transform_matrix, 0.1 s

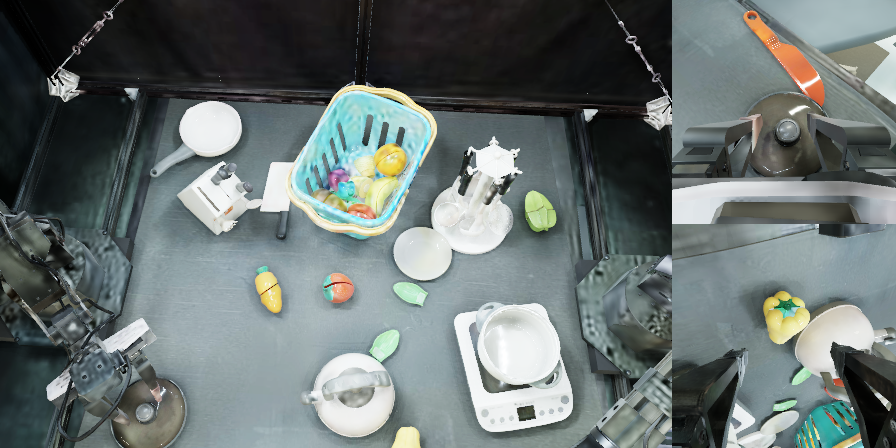R -249 -116 100, 21 34 -92, 6 93 36, 63. L -185 297 59, -53 -48 -70, -69 73 2, 41. Camera -301 15 917, 44 2 -90, 5 -100 1
right matrix: -0.977 0.056 0.206 -0.249 0.126 0.931 0.343 -0.116 -0.173 0.361 -0.916 0.100; gripper: 0.063
left matrix: -0.501 -0.686 -0.527 -0.185 -0.495 0.727 -0.476 0.297 0.710 0.023 -0.704 0.059; gripper: 0.041

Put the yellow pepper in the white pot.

right matrix: -0.976 0.064 0.210 -0.249 0.135 0.929 0.346 -0.113 -0.173 0.366 -0.915 0.101; gripper: 0.065
left matrix: -0.506 -0.683 -0.526 -0.184 -0.495 0.730 -0.471 0.299 0.706 0.022 -0.708 0.057; gripper: 0.042
